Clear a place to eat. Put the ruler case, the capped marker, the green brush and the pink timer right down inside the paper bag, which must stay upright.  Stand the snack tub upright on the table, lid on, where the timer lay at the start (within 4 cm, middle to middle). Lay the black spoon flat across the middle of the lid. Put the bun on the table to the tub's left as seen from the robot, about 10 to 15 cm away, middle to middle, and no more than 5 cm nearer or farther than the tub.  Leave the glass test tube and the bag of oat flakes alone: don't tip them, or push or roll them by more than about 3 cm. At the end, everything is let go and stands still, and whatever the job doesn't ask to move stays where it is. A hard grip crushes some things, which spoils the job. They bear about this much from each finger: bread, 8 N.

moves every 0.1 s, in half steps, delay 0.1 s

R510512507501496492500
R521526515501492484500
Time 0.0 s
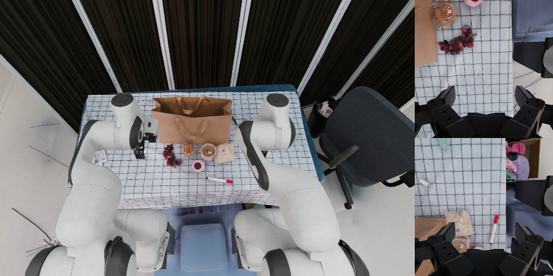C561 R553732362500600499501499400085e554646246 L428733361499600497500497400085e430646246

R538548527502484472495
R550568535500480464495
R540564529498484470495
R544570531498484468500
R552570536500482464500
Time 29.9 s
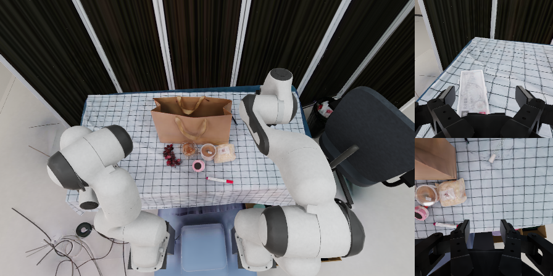C561 R557725385501600500600499497044e554639266 L352782376470540587594499533085e419648317

R494502500 L463546514502490502500e493552578
L467536516502492500500e484540555
L469530514504492500500
L471526512504490500500
L475528510504492500500
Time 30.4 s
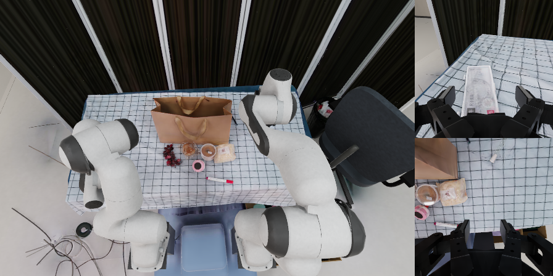C561 R557725384501600500600500497044e554639266 L348787378466539586593500537085e418654328

L479530511502494500500e484530535
L481532511e482528533
L481526509
L482520507
L484514505
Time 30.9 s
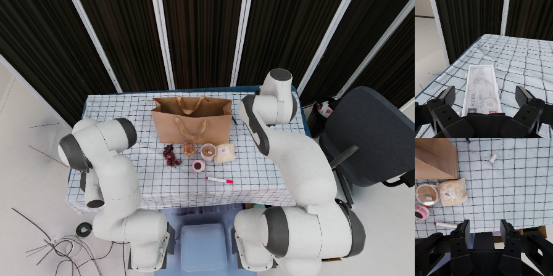C561 R557725384500600500600500497044e554639266 L347789379465538585592499539085e416656330

L488514505
L488514505
L488514505
L490514503
L492512501
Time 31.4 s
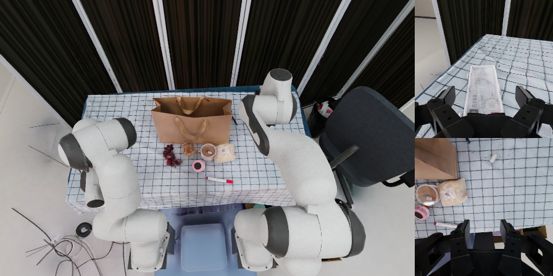C561 R557725384500600500600500497044e554639266 L345790380464538585592499539085e416657331

L496508502
hold
hold
L500494500
L500494500
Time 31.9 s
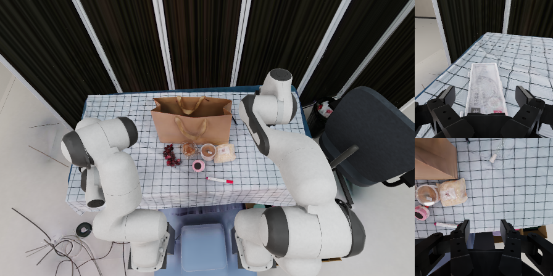C561 R557725384500600500600500497044e554639266 L345792380464538585592500539085e416660334

L502494498
L499516508
L497534516500504500500
L497542520
L491552519e472542536
L489552517e468540530
L489546515
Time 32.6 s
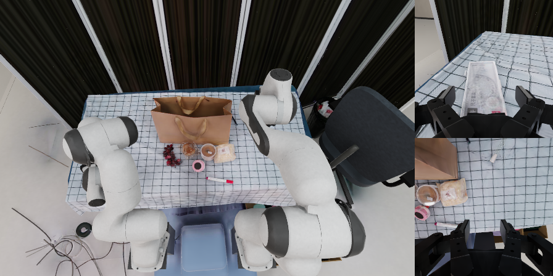C561 R557725384500600500600500497044e554639266 L345797383465538586592499538085e414663337

L487534513
L489526511
L493524512e474516504
L493522514e470512500
L491520513
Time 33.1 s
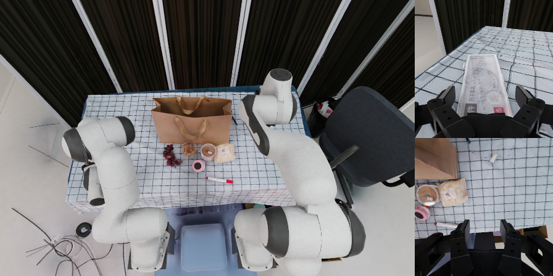C561 R557725384500600500600500497044e554639266 L344802385466538586592497538085e410667340

L489514509498502506500
L492510505496504506500
L496508504496504506500e477500490
L498508502496504506500e479498491
L498506500496504506500
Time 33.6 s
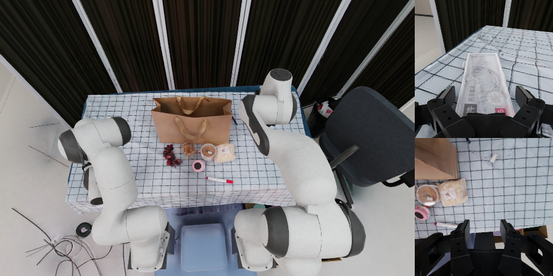C561 R557725384500600500600500497044e554639266 L343804386465537586592497539085e406668340

L496502500496504506500
L500500502496504504500
L504498502496504502500
L506498502
L506496502
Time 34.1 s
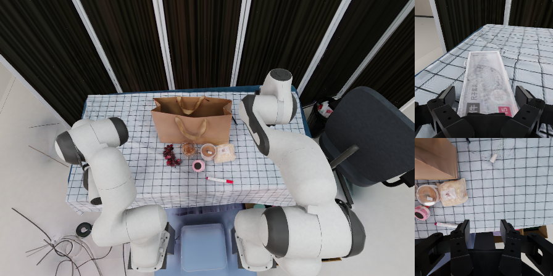C561 R557725384500600500600500497044e554639266 L342805386465538585592500538085e404669339

L504494500
L502494500
L500494498
L500492498
L500492500
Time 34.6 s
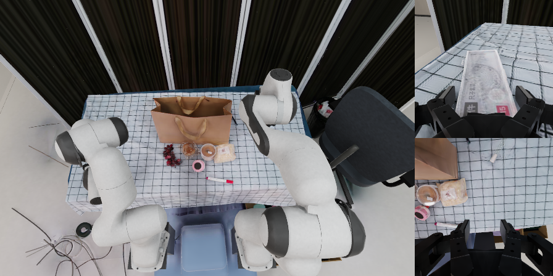C561 R557725384500600500600500497044e554639266 L342805386466539586593500537085e404668339

L500492500
L502494500
L502496498
L502498498
L504500496
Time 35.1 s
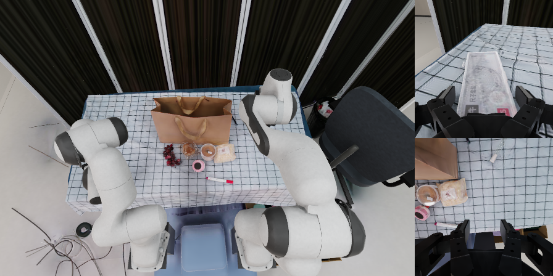C561 R557725384500600500600500497044e554639266 L342804387466539586593500537085e404668339

L504500496
L504500496
L504500496
hold
hold
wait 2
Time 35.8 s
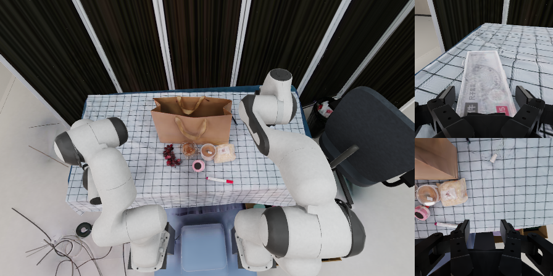C561 R557725384500600500600500497044e554639266 L343804386466539585593500538085e404668338

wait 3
L500500502502500500460
L500500502502500500460
L498500500502500500460
L498500500500500500460e490500495
L498500500500500500460e490500495
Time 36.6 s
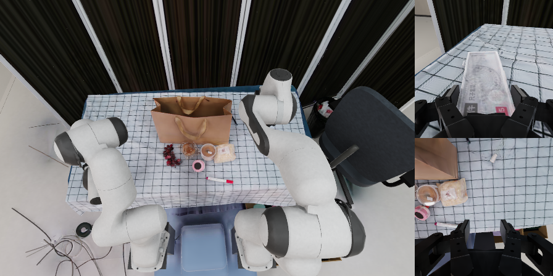C561 R557725384500600500600500497044e554639266 L343804386466539586593499537072e404668338

L498500500500500500460
hold
hold
hold
hold
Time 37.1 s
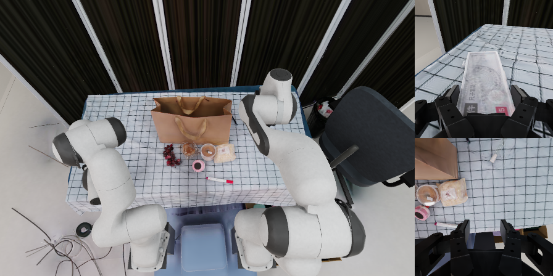C561 R557726385500600500600500496044e554639266 L343804386466538586593499538072e404666336

hold
L502466504498508500490
L504432504494514500490
L508392507488524497490
L514360507482530495490
L523348510480534493490
L535350512478534493490
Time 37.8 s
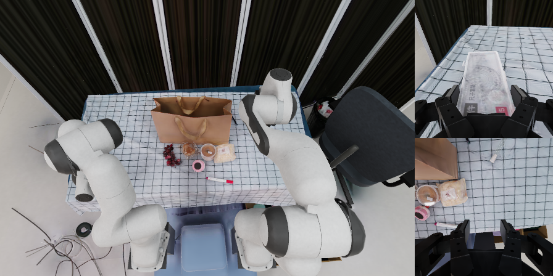C561 R557725385500600500600500497044e554639266 L344789387483547586598502518072e406656324

L545362515476534492490
L549374517474536492490
L553378520472534494490
L551376523470532496490
L556370528468528500490
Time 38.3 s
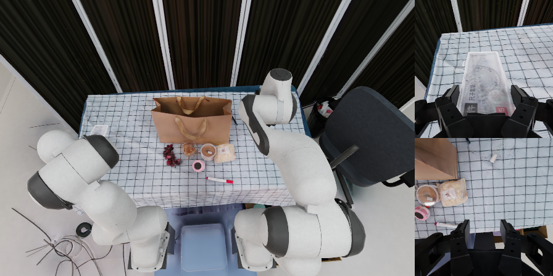C561 R557725385500600500600500497044e554639266 L352764389507563577599502489072e414642298

L560368530468522500490
L550402525478512499490
L556404526478506501490
L565406520470506502490
L579398521464500502490
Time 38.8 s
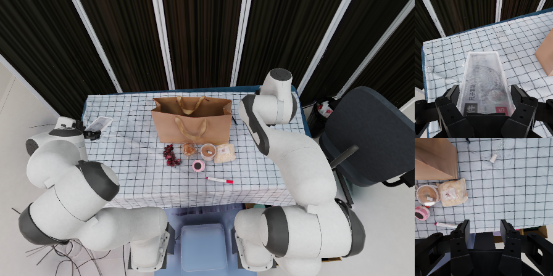C561 R557725385500600500600500497044e554639266 L360742393515577561596503473072e420639279

L586382526464496504490
L590378526464492502490
L591382524462490501490
L595392524460488501490
L598400529458486503490
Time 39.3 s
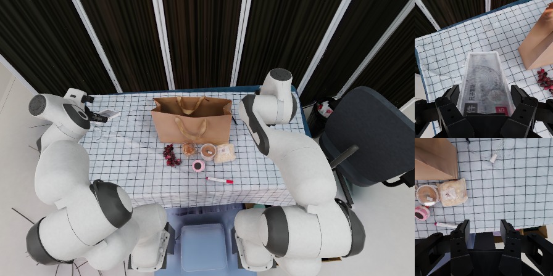C561 R557725385500600500600500497044e554639266 L377718397510590541596503471072e428639270

L606412533460486503490
L614420538462486503490
L606440537466486502490
L596456539470486500490
L585472542474486498490
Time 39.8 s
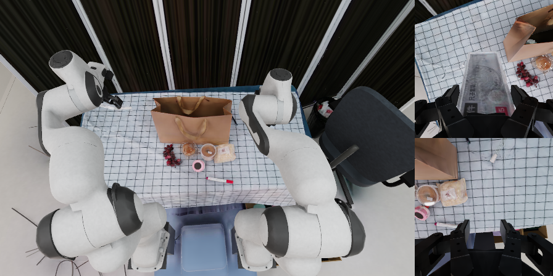C561 R557725385500600500600500497044e554639266 L398699399502598522597504474072e433639271

L559490542480488497490
L563496544480488497490
L573498543478488497490
L589494544478486497490
L577496541482488497490
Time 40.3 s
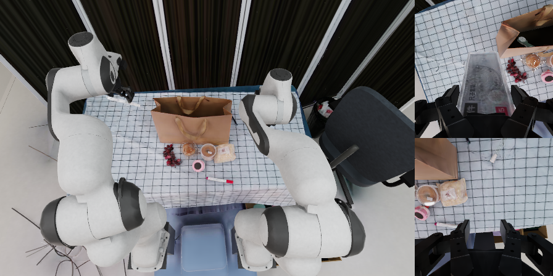C561 R557725385500600500600500497044e554639266 L410695401500599512598503478072e434638276

L581498544484488497490
L585502542482488497490
L597504541482488497490
L582506540484490495490
L588510540484490495490
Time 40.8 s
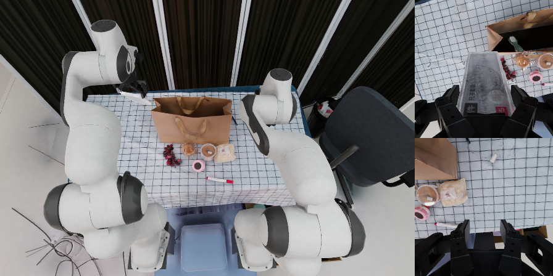C561 R557725385500600500600500497044e554639266 L425692404498600506598503481072e434638281

L590512540484488497490
L600512539484486497490
L586512538486488497490
L590512536486490497490
L594514536484488497490
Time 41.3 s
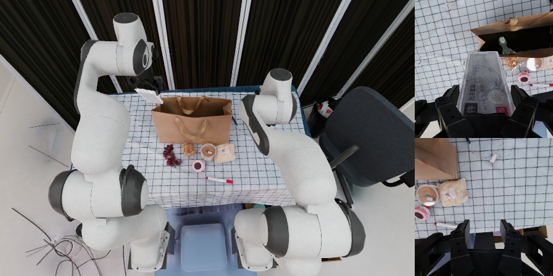C561 R557725385500600500600500497044e554639266 L438691407498600501599502485072e433638288

L604514537484488497490
L588514536486490497490
L592514536486490497490
L596514537484488497490
L606514537484488497490
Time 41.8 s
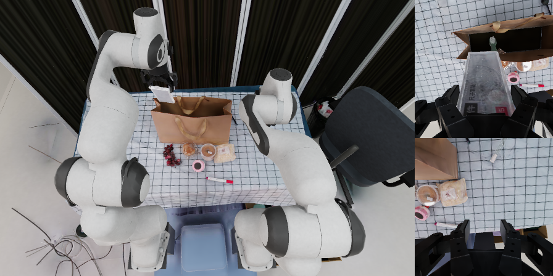C561 R557725385500600500600500497044e554639266 L452691409498600496599502488072e433639295

L590514534486490497490
L596516537484490497490
L594516534484488497490
L594516532484488497490
L590516532486490499490
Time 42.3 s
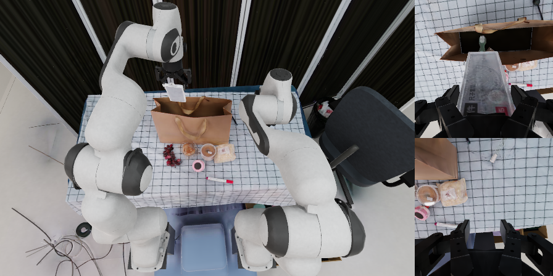C561 R557725385500600500600500497044e554639266 L466690412498600491600501492072e434642305

L572518529488492499490
L562518526488492499490
L557518522488492497490
L553518520488492497490
L551518517490492497490
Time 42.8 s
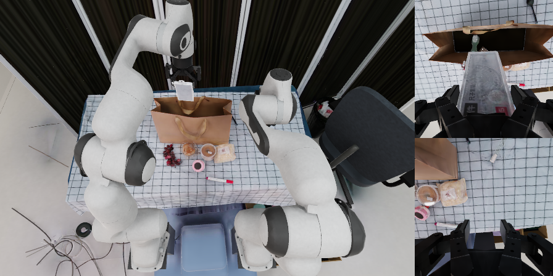C561 R557725385500600500600500497044e554639266 L473690414499599488600501494072e435645312

L551520517490492499490
L551520515490492499490
L551520515490492499490
L549520515490494499490
L543522515492494499490
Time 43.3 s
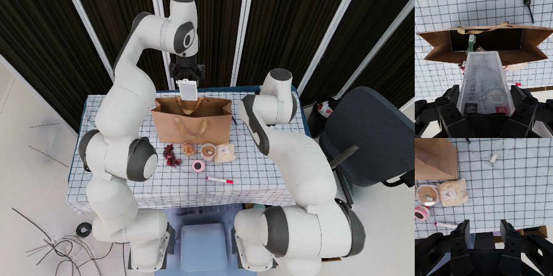C561 R557725385500600500600500497044e554639266 L477690415499599486600500495072e436646315

L537522513492494499490
L533522512492494499490
L529522510492494499490
L529522510492494499490
L530522508492494499490
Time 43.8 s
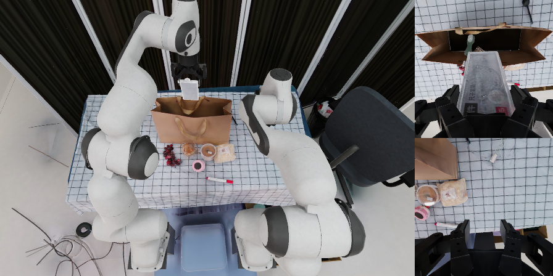C561 R557725385500600500600500497044e554639266 L478690416499599485600500496072e437647318

L527522510494496500490
L519518509
L509512509
L500502504
L494496500
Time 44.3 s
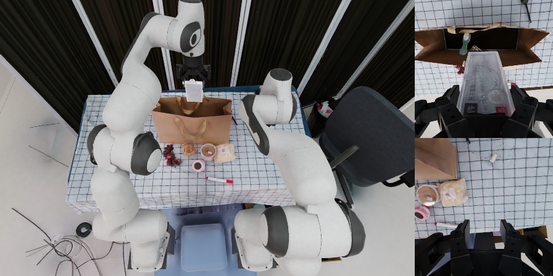C561 R557725385500600500600500497044e554639266 L483693417500598482600500498072e438649321

L492492497
L494494496
L496498494
L496500494
L496500494
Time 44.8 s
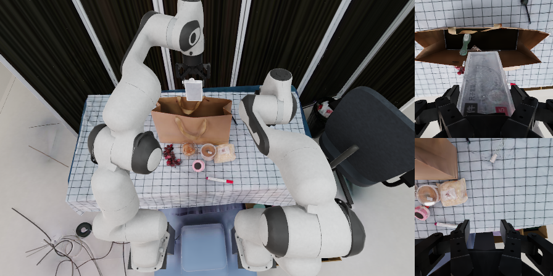C561 R557725385500600500600500497044e554639266 L482692418500598483600500498072e438650322

L496500494
L496500494
L496500494
L498500494
L498502494
L498502496
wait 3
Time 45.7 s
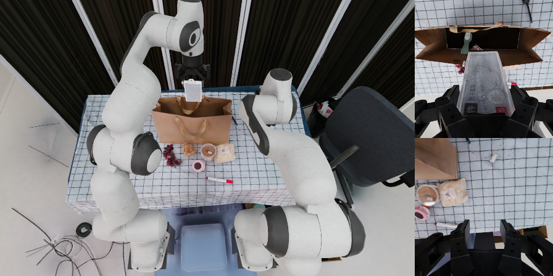C561 R557725385500600500600500497044e554639266 L482692416499598482600501498072e438649321

L502502504
L504500504
L504530504
L502560504
L502558500
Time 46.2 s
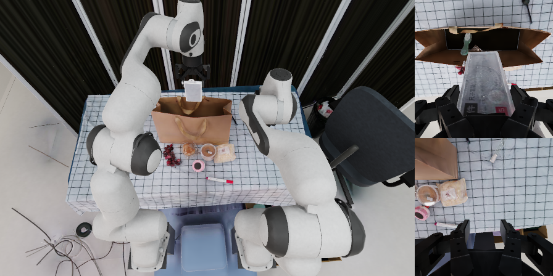C561 R557725385500600500600500497044e554639266 L482695418499599484600500498072e438649320

L500572496
L501576492496500498490
L501572492
L501580490
L505584490
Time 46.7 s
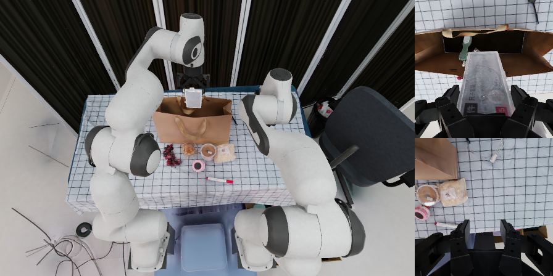C561 R557725385500600500600500497044e554639266 L481710418498598482600502497072e437648319

L505576490
L507580488
L509580489
L509574491
L511578491
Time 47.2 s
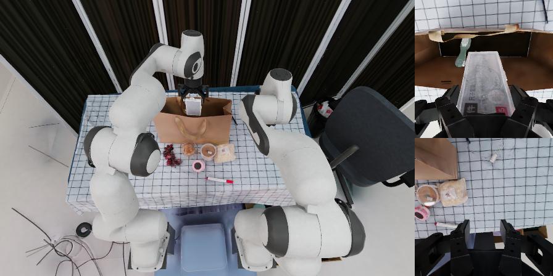C561 R557725385500600500600500497044e554639266 L480727418498598482600502497072e437648319

L511582493
L512576495
L512582495
L514588497
L516584499
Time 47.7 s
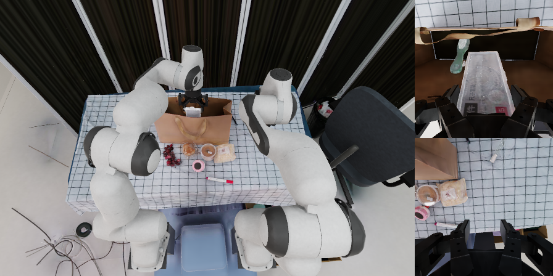C561 R557725385500600500600500497044e554639266 L480742416497599483600502497072e437648320

L518590499
L518588501
L520582503
L518558505
L518550507
